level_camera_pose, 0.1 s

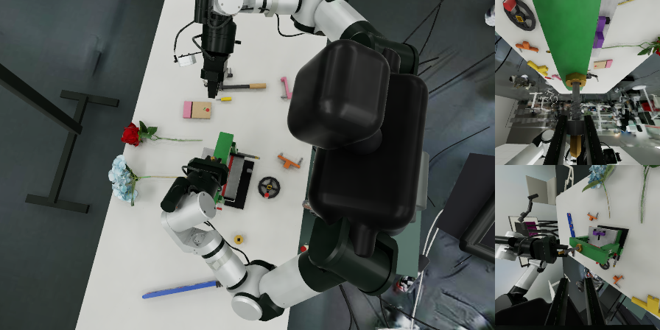R -93 856 405, -14 61 -78, 8 79 60, 21. L -98 929 224, 17 70 69, -97 0 23, 22. Camera 1250, 0 97 22, 100 0 0
R477714351486561422508579560021 L476732306517570569403500523022

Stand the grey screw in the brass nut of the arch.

L476733306517570569403500523000
